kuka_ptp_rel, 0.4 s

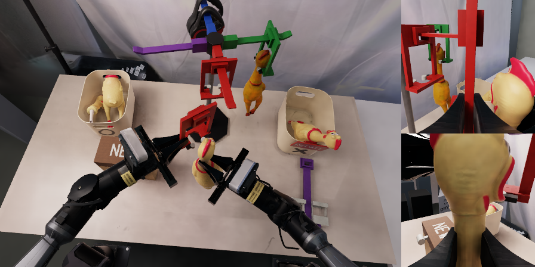R joints 34 75 -36 -39 -42 32, 262 0 327, 50 87 -1, 87 -50 0, 19. L joints -24 66 -45 64 -34 -62, 281 64 398, 62 -78 2, -78 -62 -2, 8. Camera 53 10 902, 44 2 -90, 9 -100 2

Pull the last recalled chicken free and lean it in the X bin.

R: PTP_REL {A1 -0.11, A2 -0.05, A3 -0.03, A4 -0.18, A5 0.01, A6 0.18}
R: GRIP(0.0)
L: PTP_REL {A1 0.20, A2 -0.03, A3 0.02, A4 0.05, A5 -0.38, A6 -0.26}
L: GRIP(0.0)
